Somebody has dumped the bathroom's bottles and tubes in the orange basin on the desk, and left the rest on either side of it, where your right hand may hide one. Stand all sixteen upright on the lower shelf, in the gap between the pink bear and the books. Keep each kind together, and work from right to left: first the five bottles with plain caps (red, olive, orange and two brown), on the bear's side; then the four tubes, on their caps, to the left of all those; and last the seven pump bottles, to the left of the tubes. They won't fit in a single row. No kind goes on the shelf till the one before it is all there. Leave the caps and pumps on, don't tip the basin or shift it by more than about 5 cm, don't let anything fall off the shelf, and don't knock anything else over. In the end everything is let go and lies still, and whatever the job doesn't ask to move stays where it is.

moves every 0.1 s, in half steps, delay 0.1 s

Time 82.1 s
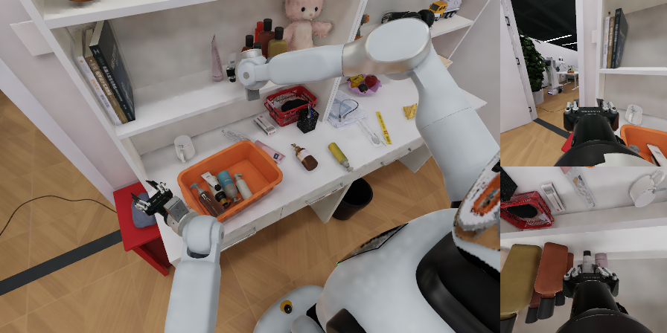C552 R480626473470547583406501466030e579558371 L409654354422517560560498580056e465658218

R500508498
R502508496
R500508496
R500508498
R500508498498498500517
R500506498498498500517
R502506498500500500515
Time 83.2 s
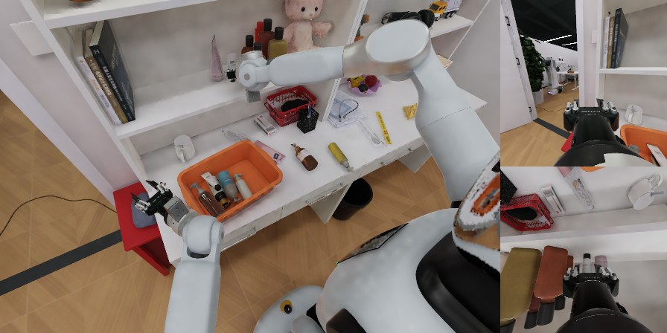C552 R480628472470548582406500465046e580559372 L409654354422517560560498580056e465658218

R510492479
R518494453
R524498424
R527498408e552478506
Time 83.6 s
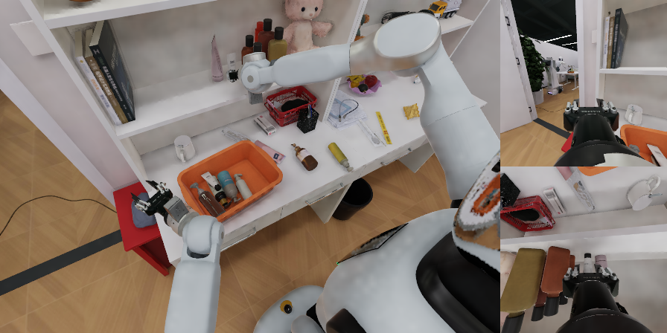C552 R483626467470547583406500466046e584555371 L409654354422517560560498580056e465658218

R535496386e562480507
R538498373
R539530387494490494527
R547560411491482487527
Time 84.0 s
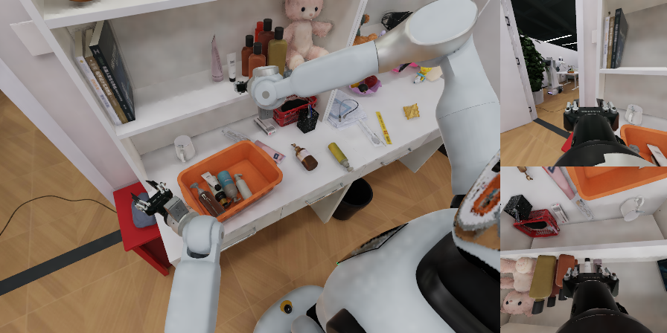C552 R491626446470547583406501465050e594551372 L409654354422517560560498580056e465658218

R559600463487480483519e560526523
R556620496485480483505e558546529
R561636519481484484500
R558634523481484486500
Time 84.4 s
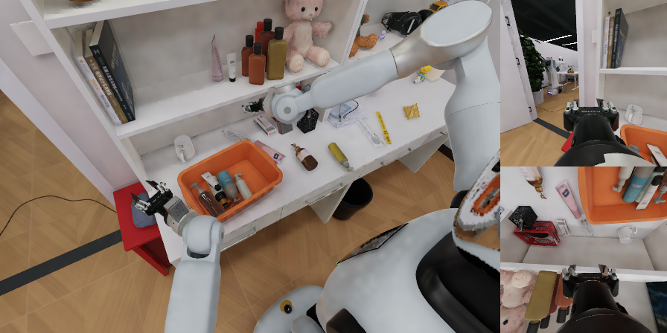C552 R500645439464557573413507452072e605554375 L409654354422517560560498580056e465658218

R560626529483486489500
R564628529483486489500
R564628527483484489500e539562519
R566628529483484491500e537566519
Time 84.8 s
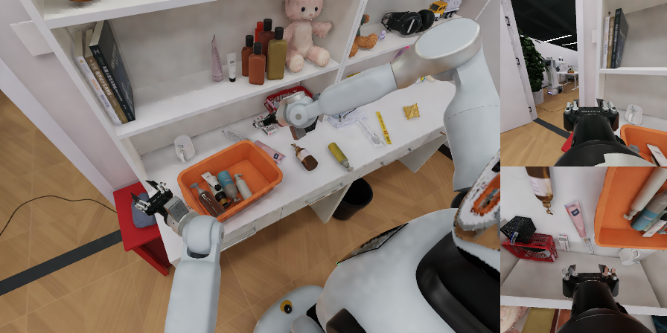C552 R510670443460569560421507439072e612563379 L409654354422517560560498580056e465658218

R562628523481482492500
R561628519481478490500
R544624505481474488500
R531618494483470489500
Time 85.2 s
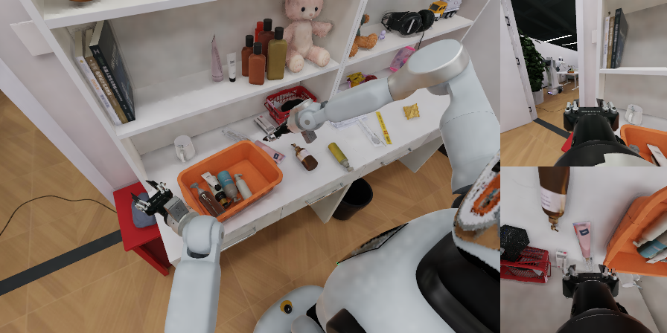C552 R520695445455579543433502426072e616575382 L409654354422517560560498580056e465658218

R510568495491482493500e491544507
R500524500498494498500e498524504
R488496501
hold
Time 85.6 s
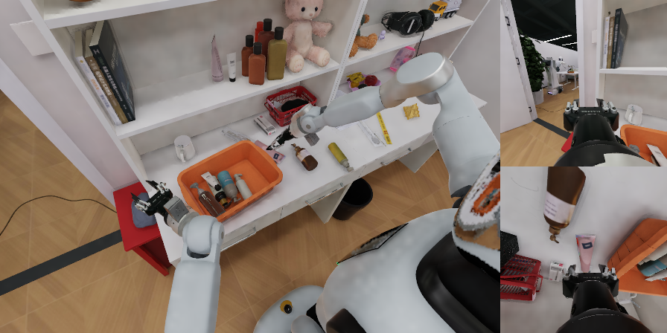C552 R522707444454583533441499419072e614582383 L409654354422517560560498580056e465658218

hold
hold
R493520509
R487540517
R477546512500496498500
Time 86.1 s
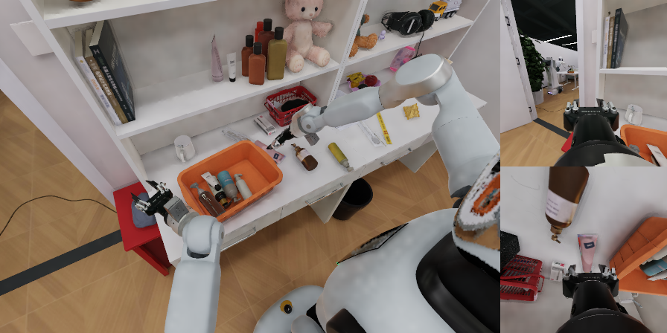C552 R523709446454582533440499420072e613583383 L409654354422517560560498580056e465658218

R465538507
R467532509
R469530506
R470526504
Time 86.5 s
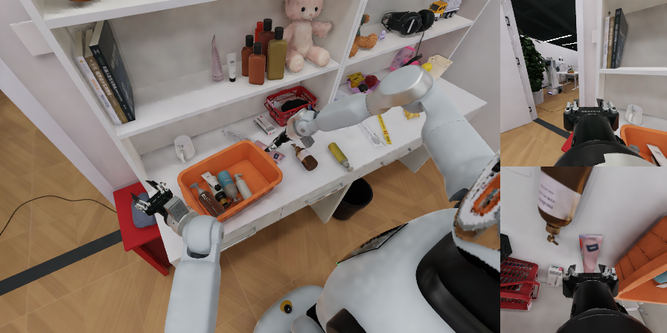C552 R520717449455583533441500419072e607590383 L409654354422517560560498580056e465658218

R470524502
R474520502
R474520500
R478510496500498502460
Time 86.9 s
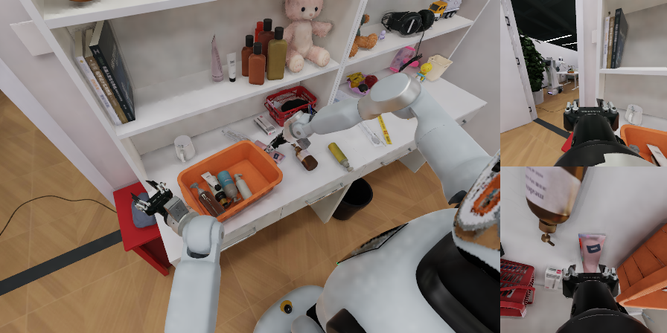C552 R518722451455583533441500419072e603594383 L409654354422517560560498580056e465658218

R481504490498498502460
R485500493498498500460
R487500493500498500460
R485500491500498502460
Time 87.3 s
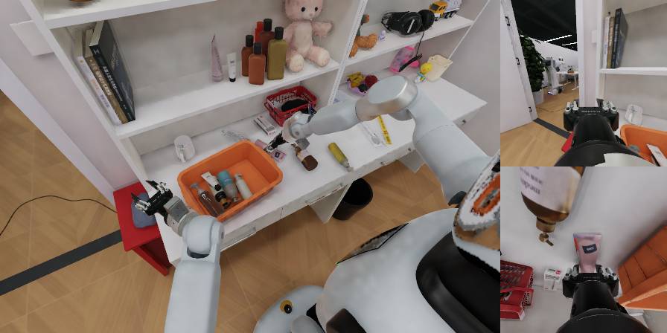C552 R517723452454583533441500419049e602596383 L409654354422517560560498580056e465658218

R485500489500498502460
R489482491
R491464493
R496440502
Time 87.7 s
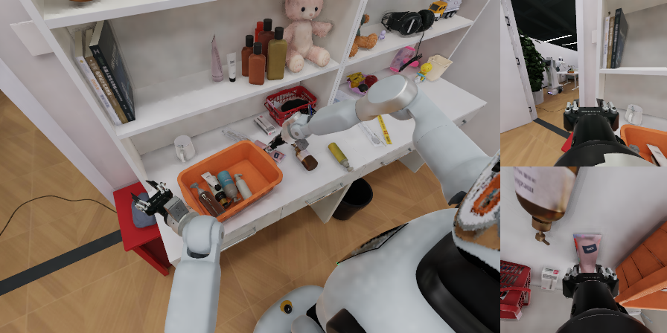C552 R515721450454583532442499418049e602594383 L409654354422517560560498580056e465658218

R505430510
R511454511
R509482509e520496502
R512500505e514508501
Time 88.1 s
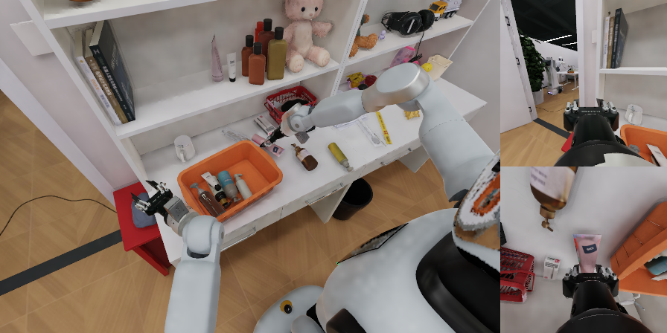C552 R514711450453582532443499418049e604588383 L409654354422517560560498580056e465658218

R509500507
R509498507
R509498509
R508498507
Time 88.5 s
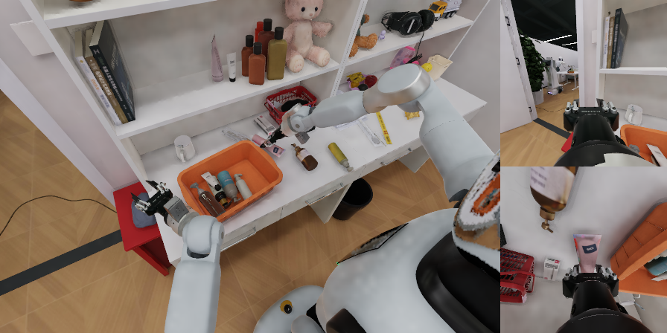C552 R514712450453583532443499418049e606589383 L409654354422517560560498580056e465658218

R504498504
hold
hold
hold
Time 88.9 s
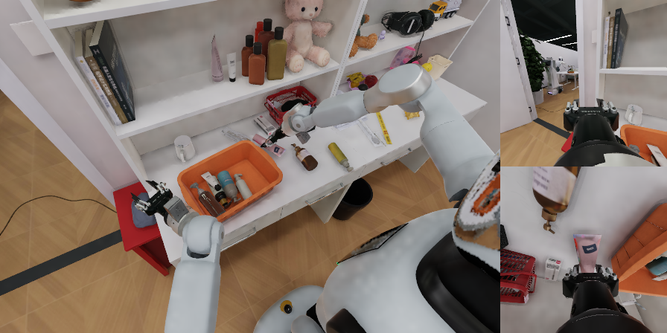C552 R515712450453583532442499418049e608589383 L409654354422517560560498580056e465658218

hold
R513484485485508511490
R526468470470516524490
R534450473461526537490
R528440474458532545490
R520434479458536551490
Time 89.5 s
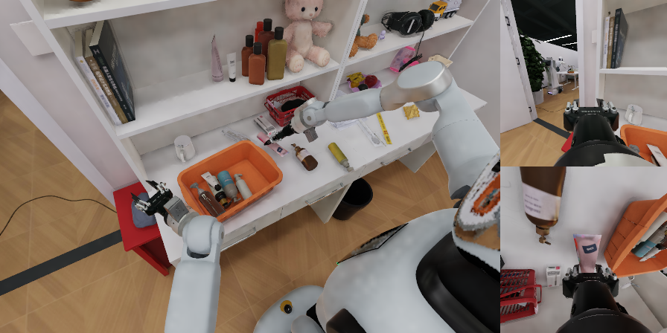C552 R519704445441578522435470430049e620588383 L409654354422517560560498580056e465658218

R513430483458538553490
R507434485460536555490
R501436484460536555490e580542472
R495438484460536555490e570546471
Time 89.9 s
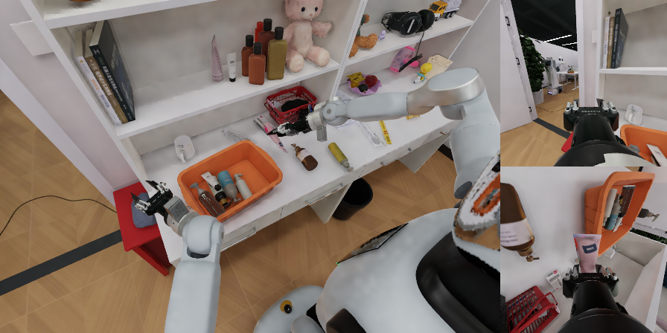C552 R521689444420557521440429463049e638592378 L409654354422517560560498580056e465658218

R489434483459536557490
R483436483462536555490
R481438482462536553490
R476438478460536555490
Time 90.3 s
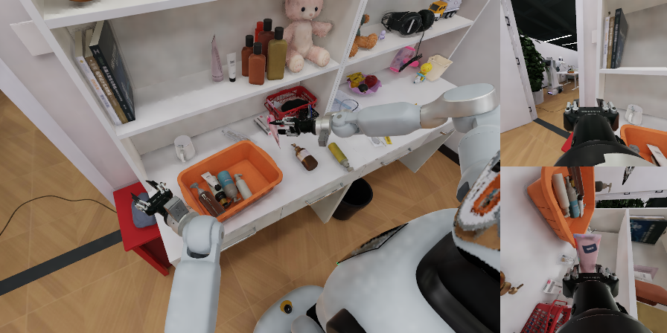C552 R520676443411533531465407496049e648598374 L409654354422517560560498580056e465658218

R474436478458534555490
R470436476458534553490
R468432479458534553490e505544490
R462430475456534551490e494548494
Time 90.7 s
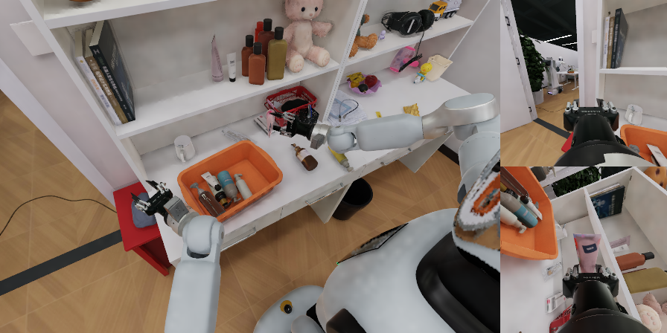C552 R516661443416508553512406532049e651605371 L409654354422517560560498580056e465658218

R458428475454534551490
R445420466452532550490
R441418463452532548490
R441412465450534544490
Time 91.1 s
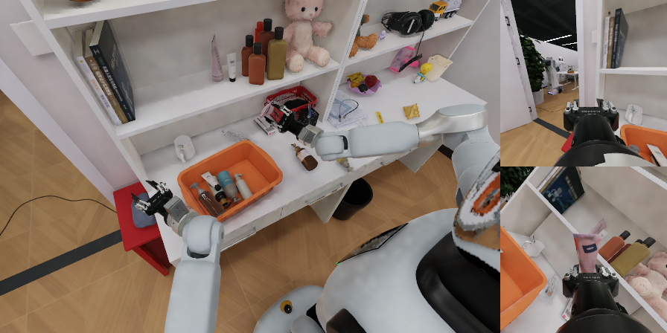C552 R513648442434503575554432550049e648613371 L409654354422517560560498580056e465658218

R439408465449534542490
R436402469449532536490e398546520
R438404475449530532490e382538521
R442404491447532530490
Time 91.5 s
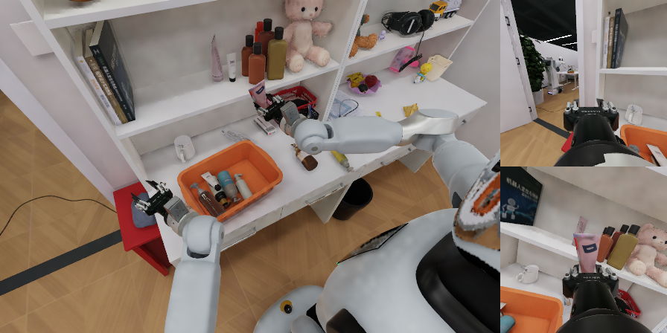C552 R506633439455520587581469550049e631619376 L409654354422517560560498580056e465658218

R443408506444532526490
R443428542456526521490
R444454572469520514490e404436519
R459494581484512505490e447434516
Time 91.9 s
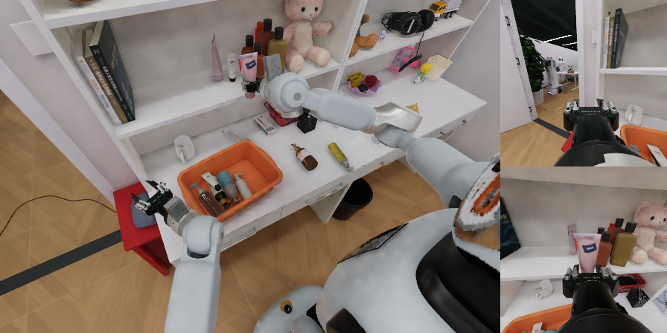C552 R497619442466542584592496539049e608619379 L409654354422517560560498580056e465658218

R466496578
R471516558
R472518544
R474516530e486468505
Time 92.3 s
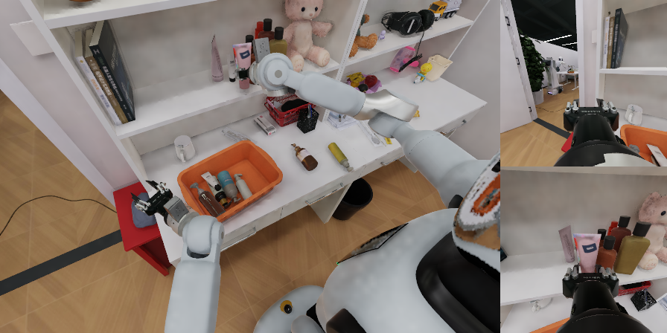C552 R492620459470547583594501534049e601610381 L409654354422517560560498580056e465658218

R476518520e490466505
R487514509
R494516502
R492514493
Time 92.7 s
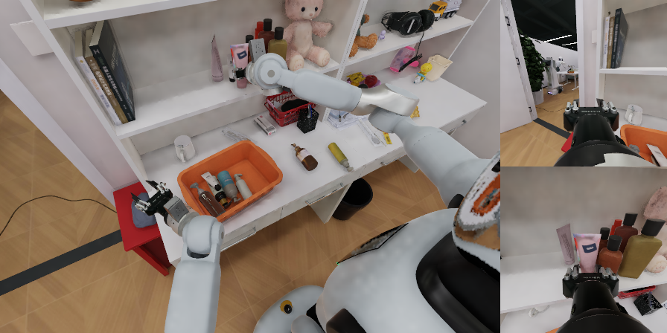C552 R490623463470547583594501534049e599606382 L409654354422517560560498580056e465658218

R492514493e502486502
R492514493e502486502
R496514496
R498514496
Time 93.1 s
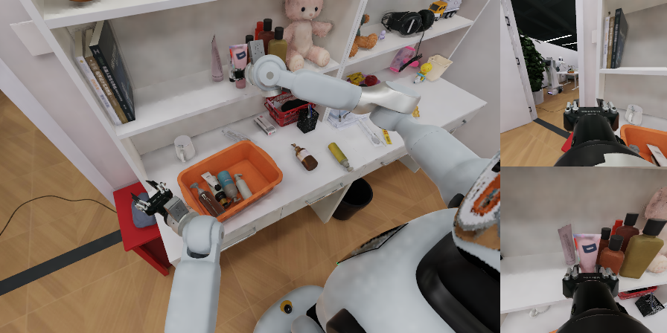C552 R489623463470546583594501534049e600604382 L409654354422517560560498580056e465658218

R498514496
R498514496
R498512496
R498512496
R498512496
R498512496498500498517
R498512496498500498517
R498512496498500498515
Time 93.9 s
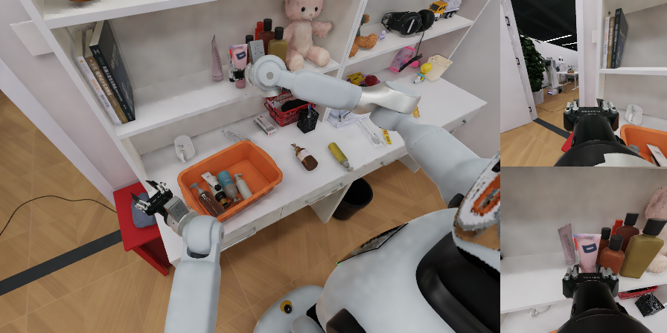C552 R489623463470546583594501534050e600604382 L409654354422517560560498580056e465658218

R498500498500500500505
hold
R496498498
hold
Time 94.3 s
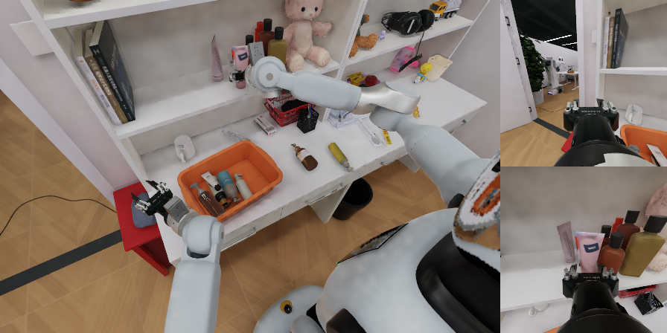C552 R489625463470548583594500534064e600604382 L409654354422517560560498580056e465658218

R506496474 L526506522497508492500
R514494449 L553512542495514486500
R524490426 L577514562492522479500
R537488419 L589526569488526477500
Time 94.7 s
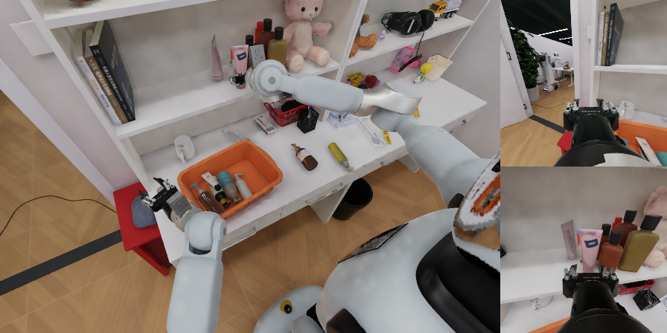C552 R490625456470548583594500534064e602605382 L416657360427525564566497575056e465659222

R554510420500492506500 L589534571484526473500
R574532428497484512500e625520492 L591552569478526468500
R607562464496496506500e632522484 L573572562473522464500e478488573
R613574487498506498500 L560590555467518461500e464472575
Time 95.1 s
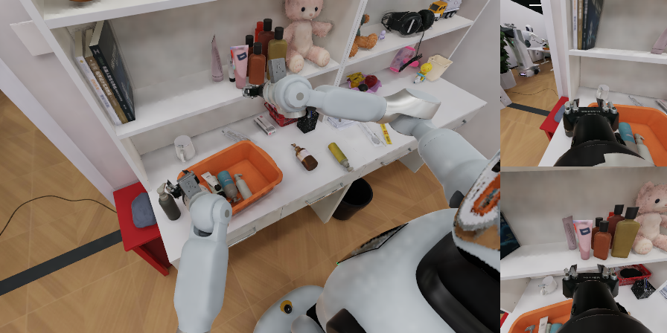C552 R499627442464547580592505538065e616609382 L433664373446544571576491564056e466662232

R614584499498510494500 L537592541463512461500
R618586505499512492500 L533594535463508457500
R618582507501512490500 L526578528463502457500e438422579
R616582505501512490500 L521564520463498459500e443414582
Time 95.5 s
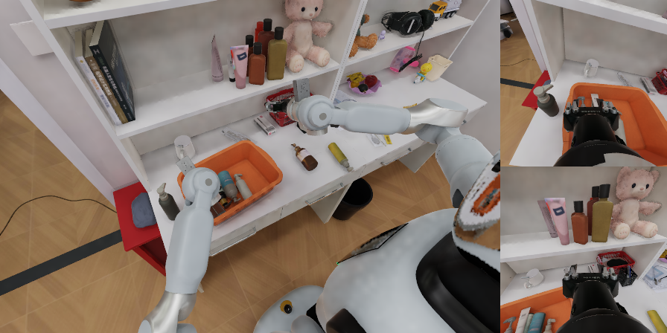C552 R521642441470549582594503533065e635612377 L447683383473574562579480558056e457653248

R612576503501512490500 L519538520465496463500
R608570501501510490500 L521528516467496463500
R564542499500506494500 L527510516469502465500e454368577
R528516500e515506489 L515502507468506471500e446306578
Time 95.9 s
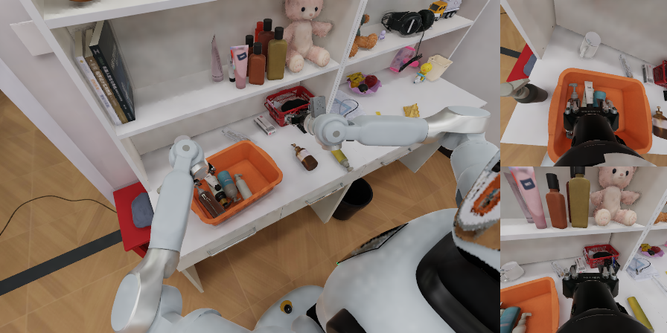C552 R544658442480550584597496525065e649614371 L458693388504592539572470563056e448634266

R504498500 L484498501481500488500
L466504493492496501500e491448515
L486506495
hold
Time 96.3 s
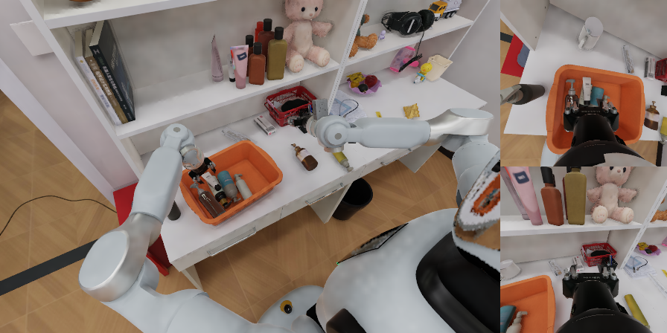C552 R546659442481550584597496524065e651614369 L458693388512595529570471565056e442612275

hold
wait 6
L502522506498500498500
L505542512498502496500
L503548514
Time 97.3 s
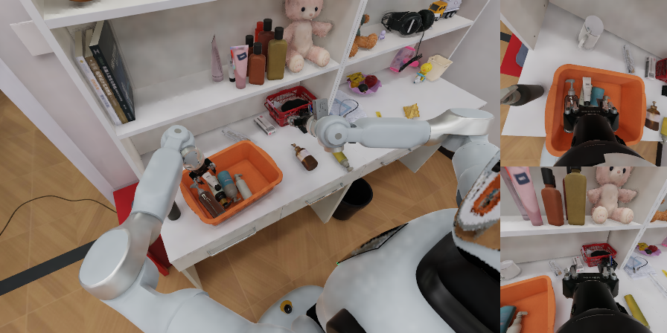C552 R546658442481550585597496524065e651614369 L459696389513595529570470565056e442612276

L497542512498500500500
L501536512
L501532510
L503528510
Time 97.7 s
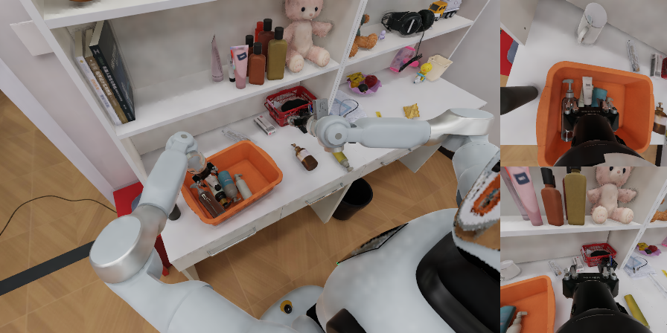C552 R546658442481550585597496524065e651614369 L459704392514595528570470565056e444610280

L503530508
L503524508
L502522506
L500512504500500500460
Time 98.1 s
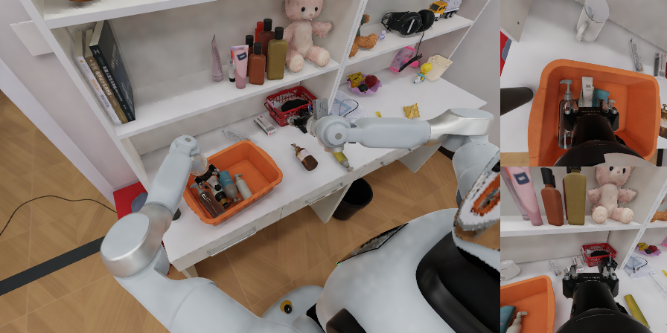C552 R546658442481550585597496524065e651614369 L460709393514595528570470565056e446612283

L500506502500500500460
L500500502500500500460
L500498502500500500472
L500498502500500500472
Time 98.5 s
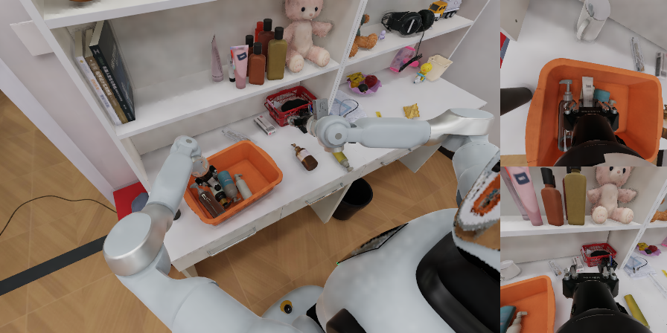C552 R546658442481550585597496524065e651614369 L460711393514595528570470565029e447612283

L500498502500500500472
L500482502
L500466500
L502448502
L502442502
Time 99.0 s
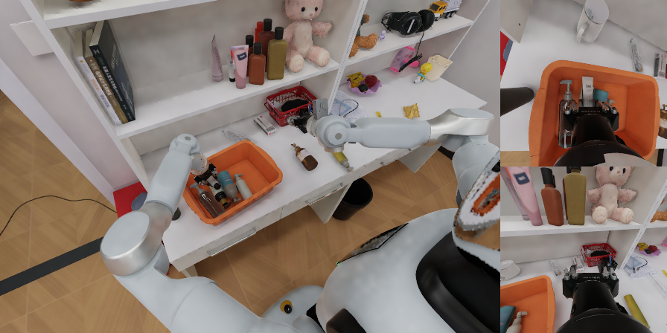C552 R546658442481550585597496524065e651614369 L460707393514595528570471565029e446610283

L504432504
L504424502
L502450502
L502480502
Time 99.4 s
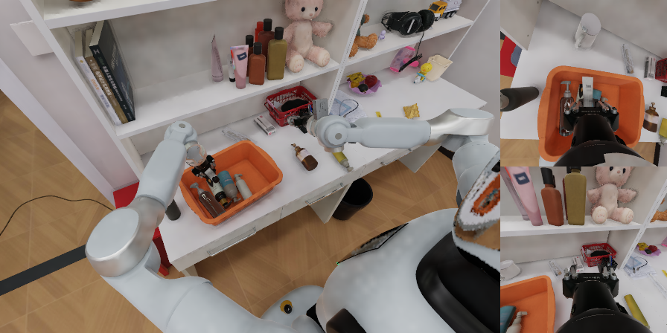C552 R546658442481550585597496524065e651614369 L460694394514595528570470565029e444605282

L504502496
L502500498
hold
hold
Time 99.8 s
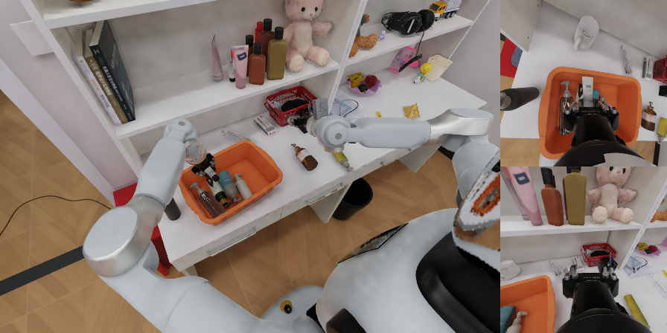C552 R546658442481550585597496524065e651614369 L460693394514595528570470565029e444603282

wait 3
L509480509505506518490
L517462517509514537490
L537438535518522550490
L543432543524522558490
L552420548533520561490
